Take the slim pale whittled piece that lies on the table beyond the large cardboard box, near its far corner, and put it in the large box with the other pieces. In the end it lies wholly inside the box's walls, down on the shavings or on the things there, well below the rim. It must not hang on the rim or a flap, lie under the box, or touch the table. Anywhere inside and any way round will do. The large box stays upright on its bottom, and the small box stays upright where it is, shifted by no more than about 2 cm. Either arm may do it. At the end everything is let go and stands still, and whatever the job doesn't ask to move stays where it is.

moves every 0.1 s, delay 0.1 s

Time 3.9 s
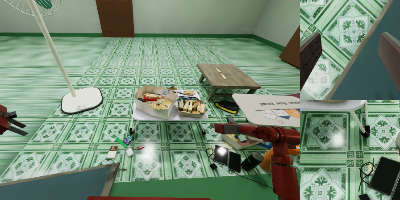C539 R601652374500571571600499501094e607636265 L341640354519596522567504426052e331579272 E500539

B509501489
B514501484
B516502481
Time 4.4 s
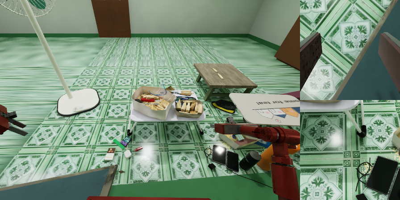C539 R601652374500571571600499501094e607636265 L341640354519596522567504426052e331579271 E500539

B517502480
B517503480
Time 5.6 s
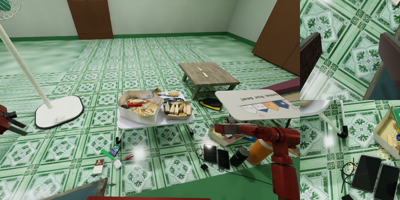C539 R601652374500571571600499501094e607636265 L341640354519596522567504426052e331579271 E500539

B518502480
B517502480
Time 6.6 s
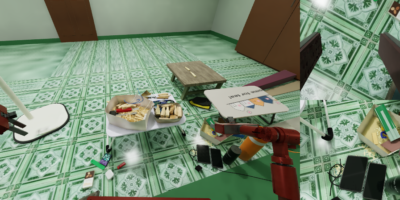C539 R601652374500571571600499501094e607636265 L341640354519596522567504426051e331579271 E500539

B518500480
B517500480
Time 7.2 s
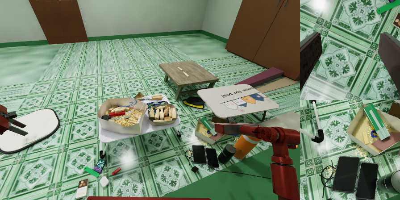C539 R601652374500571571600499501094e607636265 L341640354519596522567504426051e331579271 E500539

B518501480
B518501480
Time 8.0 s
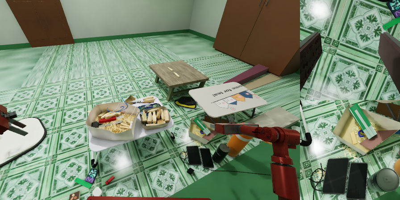C539 R601652374500571571600499501094e607636265 L341640354519596522567504426051e331579271 E500539

B518501480
B518501480
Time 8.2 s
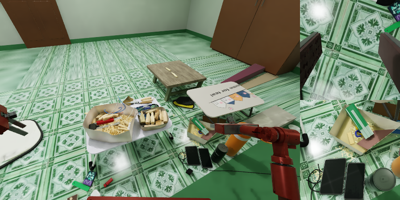C539 R601652374500571571600499501094e607636265 L341640354519596522567504426051e331579271 E500539

B518501480
B517501480
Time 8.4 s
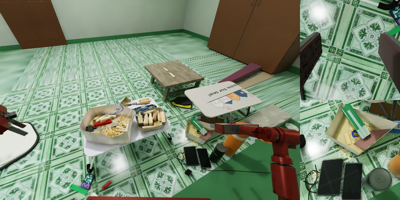C539 R601652374500571571600499501094e607636265 L341640354519596522567504426051e331579271 E500539

B517501480
B517501480
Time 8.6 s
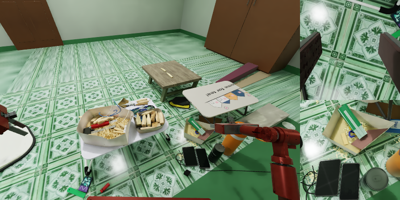C539 R601652374500571571600499501094e607636265 L341640354519596522567504426051e331579271 E500539

B518501480
B518501480
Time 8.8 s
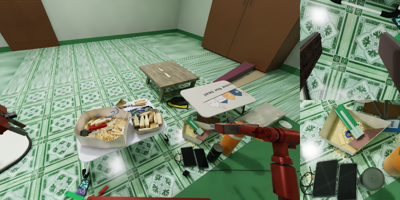C539 R601652374500571571600499501094e607636265 L341640354519596522567504426051e331579271 E500539

B518501480
B518501480
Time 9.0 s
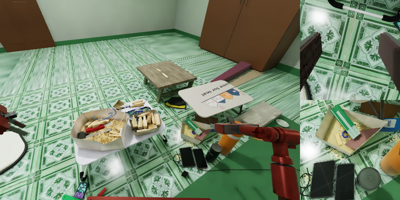C539 R601652374500571571600499501094e607636265 L341640354519596522567504426051e331579271 E500539

B517501480
B517501480
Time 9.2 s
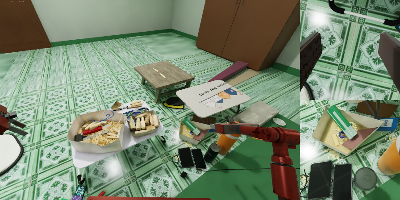C539 R601652374500571571600499501094e607636265 L341640354519596522567504426051e331579271 E500539

B517501480
B518501480
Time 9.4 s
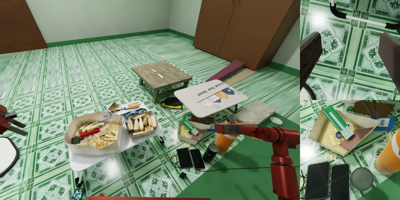C539 R601652374500571571600499501094e607636265 L341640354519596522567504426051e331579271 E500539

B518501480
B518501480
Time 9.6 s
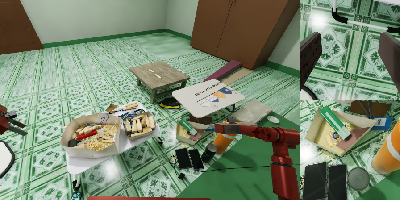C539 R601652374500571571600499501094e607636265 L341640354519596522567504426051e331579271 E500539

B518501480
B517501480
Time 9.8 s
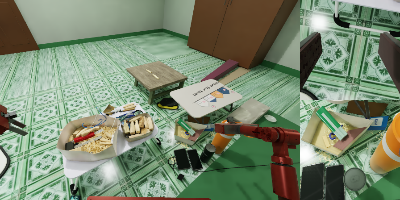C539 R601652374500571571600499501094e607636265 L341640354519596522567504426051e331579271 E500539

B518501480
B518501480
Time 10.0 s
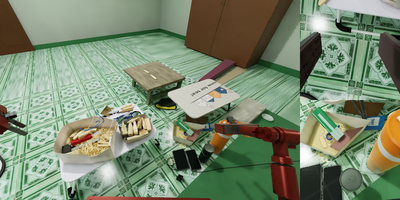C539 R601652374500571571600499501094e607636265 L341640354519596522567504426051e331579271 E500539

B518501480
B518501480
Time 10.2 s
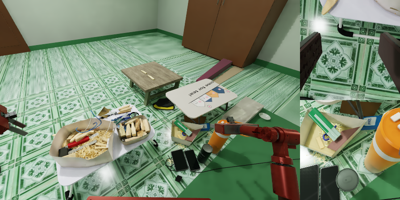C539 R601652374500571571600499501094e607636265 L341640354519596522567504426051e331579271 E500539

B517501480
B517501480
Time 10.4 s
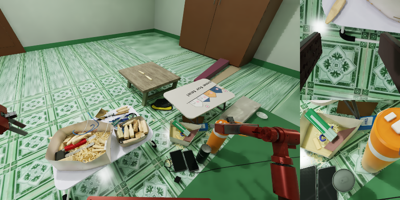C539 R601652374500571571600499501094e607636265 L341640354519596522567504426051e331579271 E500539

B517501480
B518501480
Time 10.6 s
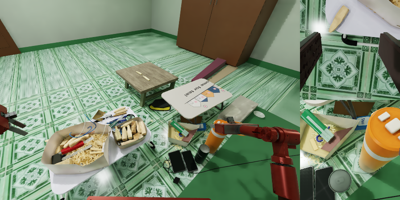C539 R601652374500571571600499501094e607636265 L341640354519596522567504426051e331579271 E500539

B518501480
B518501480
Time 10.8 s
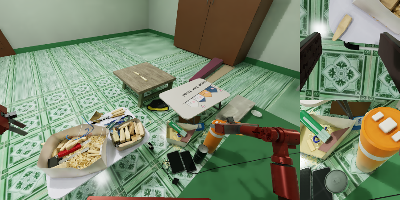C539 R601652374500571571600499501094e607636265 L341640354519596522567504426051e331579271 E500539

B513501486
B508501491
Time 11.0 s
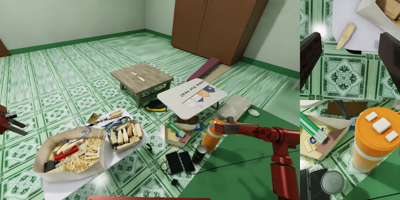C539 R601652374500571571600499501094e607636265 L341640354519596522567504426051e331579271 E500539

hold
hold
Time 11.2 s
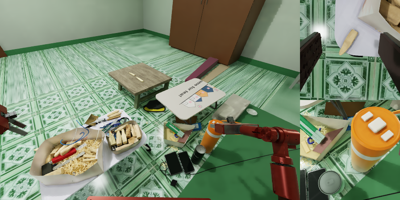C539 R601652374500571571600499501094e607636265 L341640354519596522567504426051e331579271 E500539

hold
hold
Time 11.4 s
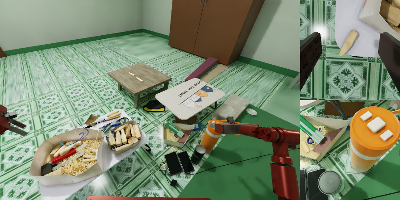C539 R601652374500571571600499501094e607636265 L341640354519596522567504426051e331580271 E500539

hold
L500507500500502501500
L500514501500505501500
L499529501499511502500
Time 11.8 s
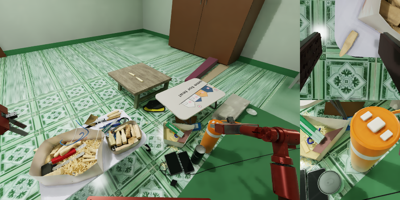C539 R601652374500571571600499501094e607636265 L341641354519596522565504424051e331580272 E500539

L498541500499515502500
L499546500499517502500
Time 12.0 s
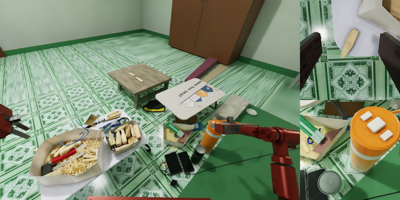C539 R601652374500571571600499501094e607636265 L340649354520596519557505418051e333583273 E500539

L498548501499517503500
L498547501498517503500
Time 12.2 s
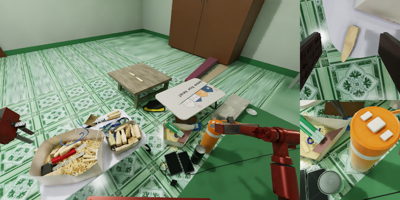C539 R601652374500571571600499501094e607636265 L340660354520597515545505411051e336587276 E500539

L499546500498516502500
L499538501499513502500
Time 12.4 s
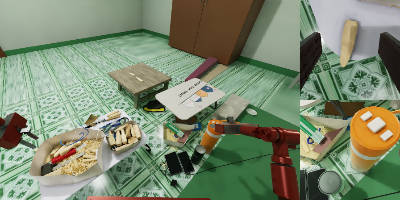C539 R601652374500571571600499501094e607636265 L339670354520597511533504406051e339590280 E500539

L500531501499511501500
L500520501500508501500
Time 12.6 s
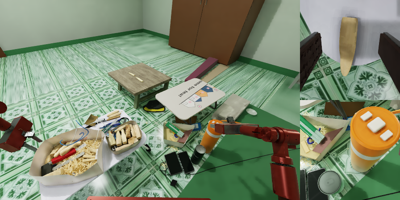C539 R601652374500571571600499501094e607636265 L339678354519598509524504403051e343593283 E500539

L501511501500504501500
L500506500
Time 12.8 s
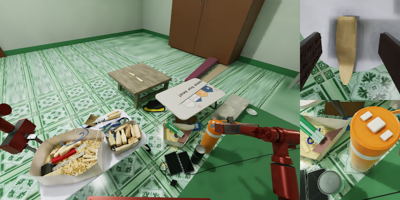C539 R601652374500571571600499501094e607636265 L339682354519598507519504402051e345594286 E500539

hold
hold
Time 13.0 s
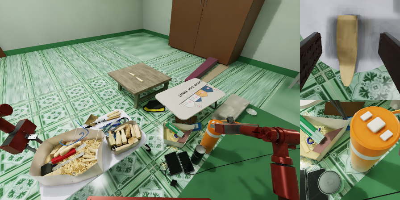C539 R601652374500571571600499501094e607636265 L339683354519598507518504402051e346594286 E500539

hold
L500501500
L499502500
L499503500
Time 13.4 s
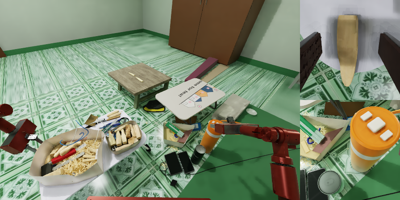C539 R601652374500571571600499501094e607636265 L339683354519598507518504402051e346594286 E500539

L499503501
L499503501
